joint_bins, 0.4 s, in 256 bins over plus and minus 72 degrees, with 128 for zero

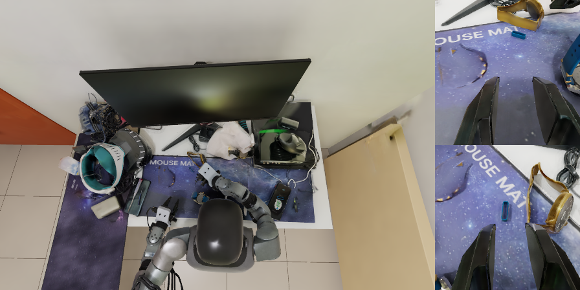R joints -46 -6 35 -18 38 69 -8, 258 99 75, 42 67 -60, 81 -58 -8, 24. L joints 57 36 7 -29 -29 -22 -16, 131 206 70, 89 -26 -38, -28 -96 -1, 29. Camera 76 24 1013, 32 1 -95, 6 -100 1

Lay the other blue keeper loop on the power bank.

124 143 128 144 123 129 117 79 128 128 128 128 128 128 128 92
